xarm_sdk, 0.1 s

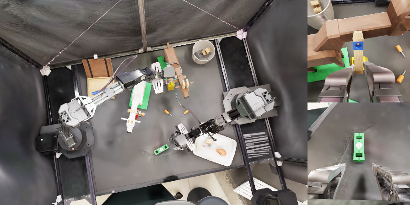R -133 -44 41, -23 73 -64, 95 30 0, 50. L 189 -77 170, -3 -59 -81, -100 7 -1, 13. Camera -89 61 1346, 15 -4 -99, -19 -98 1
right.set_servo_cartesian([-132.6, -44.0, 40.9, 179.9, -50.2, 107.6])
right.set_gripper_position(586)
left.set_servo_cartesian([188.9, -77.3, 169.5, -179.5, -36.0, -94.3])
left.set_gripper_position(158)

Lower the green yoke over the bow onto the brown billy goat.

right.set_servo_cartesian([-132.6, -44.0, 40.9, 179.8, -50.2, 107.7])
right.set_gripper_position(582)
left.set_servo_cartesian([185.3, -82.7, 171.7, -179.3, -42.5, -94.0])
left.set_gripper_position(0)
